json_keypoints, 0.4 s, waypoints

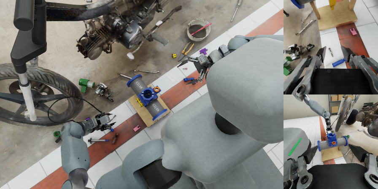R 258 -139 302, 15 92 -35, 99 -16 -1, 100. L 300 268 80, -1 -64 -77, -99 12 -9, 49. Camera 48 229 1376, 21 -13 -97, -53 -84 0
{"right": {"points": [240.1, -249.4, 344.4, 198.5, -128.7, 303.0, 317.2, -148.4, 301.3]}, "left": {"points": [300.8, 344.1, 172.2, 265.8, 271.7, 76.8, 333.7, 263.5, 82.9]}}

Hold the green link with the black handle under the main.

{"right": {"points": [239.9, -249.4, 344.4, 197.8, -128.5, 303.1, 317.5, -148.5, 301.2]}, "left": {"points": [327.3, 451.4, 167.9, 298.1, 425.0, 49.3, 364.2, 404.4, 58.1]}}
